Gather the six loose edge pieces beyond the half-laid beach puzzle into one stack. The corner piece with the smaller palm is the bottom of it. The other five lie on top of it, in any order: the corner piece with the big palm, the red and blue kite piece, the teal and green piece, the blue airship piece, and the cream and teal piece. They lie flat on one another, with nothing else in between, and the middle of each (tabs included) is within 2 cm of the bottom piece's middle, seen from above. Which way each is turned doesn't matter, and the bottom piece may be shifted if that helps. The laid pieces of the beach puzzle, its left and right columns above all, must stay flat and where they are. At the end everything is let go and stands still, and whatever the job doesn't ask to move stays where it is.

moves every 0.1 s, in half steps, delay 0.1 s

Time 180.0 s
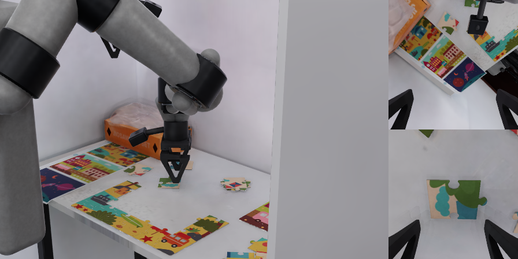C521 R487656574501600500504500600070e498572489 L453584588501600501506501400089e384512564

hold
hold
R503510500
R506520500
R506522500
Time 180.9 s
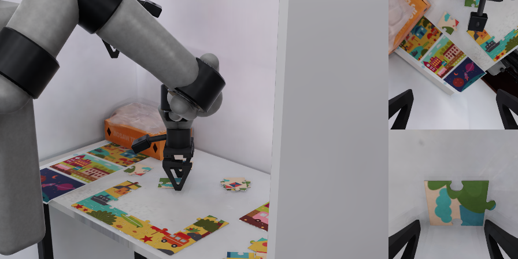C521 R489661573501600500505500600070e497574489 L453584588501600501506501400089e384512564

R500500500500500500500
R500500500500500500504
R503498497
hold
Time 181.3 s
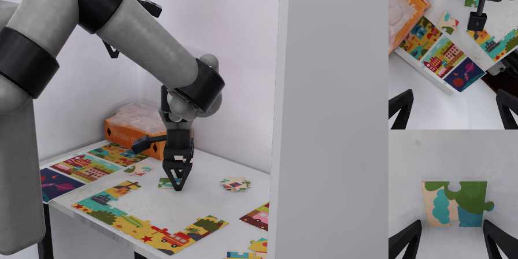C521 R489661573501600500505500600071e497574489 L453584588501600501506501400089e384512564

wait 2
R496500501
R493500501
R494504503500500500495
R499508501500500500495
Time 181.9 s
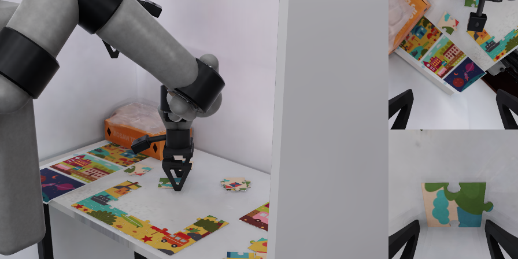C521 R489661573501600501505499600071e497575489 L453584588501600501506501400089e384512564

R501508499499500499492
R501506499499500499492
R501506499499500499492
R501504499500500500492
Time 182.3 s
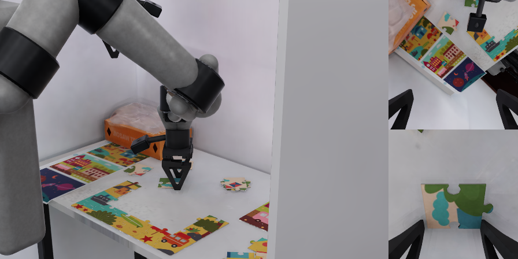C521 R488661573501600500505500600059e497575489 L453584588501600501506501400089e384512564

R503504497500500500492
R503504497500500500492
R501504499500500500492
R501504499500502500495
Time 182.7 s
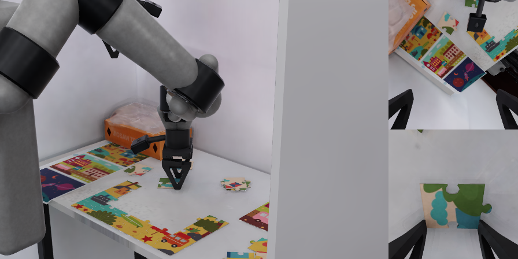C521 R488661573501600500505500600055e497575489 L453584588501600501506501400089e384512564

R503504497499502499506
R503494497
R506482497
R531466496500502500500
